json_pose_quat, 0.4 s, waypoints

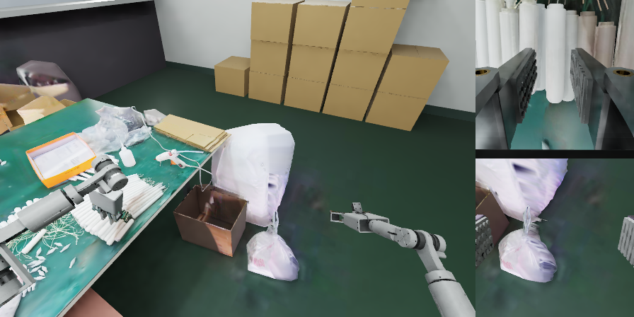R 610 -413 25, 74 4 -67, 3 -100 -2, 81. L 558 467 68, 14 34 -93, -30 -88 -37, 25. Base. Camera 57 1 755, 77 0 -63, 0 -100 0
{"right": {"position": [0.610, -0.413, 0.025], "rotation": [0.016, -0.913, -0.008, -0.408], "gripper": 0.081}, "left": {"position": [0.558, 0.467, 0.068], "rotation": [0.184, -0.969, 0.161, -0.043], "gripper": 0.025}, "base": [0.000, 0.000, 0.000]}

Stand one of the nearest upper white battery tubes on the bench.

{"left": {"position": [0.560, 0.464, 0.060], "rotation": [0.197, -0.967, 0.159, -0.037]}}
